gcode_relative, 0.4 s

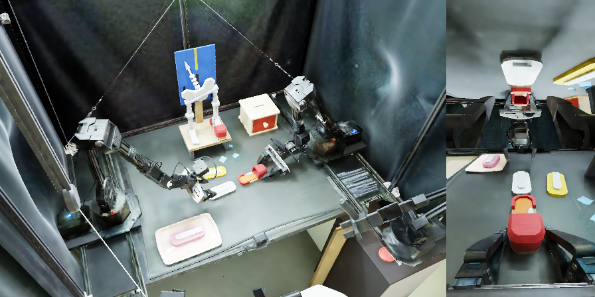R -29 -143 19, -9 94 -34, 100 9 -1, 56. L -52 88 57, 8 -78 -62, 99 10 -1, 62. Camera -826 349 1153, 63 -26 -73, -38 -92 0

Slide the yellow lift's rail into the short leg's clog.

T1 G91 G1 X-0.5 Y3.3 Z-0.1 A0.1 B-0.2 C0.0 S54.9
T2 G91 G1 X-0.3 Y0.0 Z-0.1 A0.0 B0.0 C0.0 S62.2
